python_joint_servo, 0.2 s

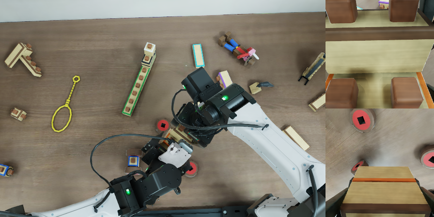R joints 32 88 74 -66 -19 70, 228 -35 164, -4 36 -93, -59 -76 -27, 63. L joints -68 68 25 6 -33 -3, 206 -5 123, 76 -41 -50, -59 -76 -28, 84. Camera 29 31 896, 35 -1 -94, -3 -100 0
right.servo_j([0.565, 1.533, 1.295, -1.144, -0.329, 1.227])
right.gripper.move(0.063)
left.servo_j([-1.194, 1.183, 0.438, 0.100, -0.577, -0.051])
left.gripper.move(0.084)

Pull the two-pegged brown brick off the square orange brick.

right.servo_j([0.566, 1.530, 1.300, -1.147, -0.333, 1.225])
right.gripper.move(0.023)
left.servo_j([-1.194, 1.180, 0.454, 0.104, -0.587, -0.036])
left.gripper.move(0.085)
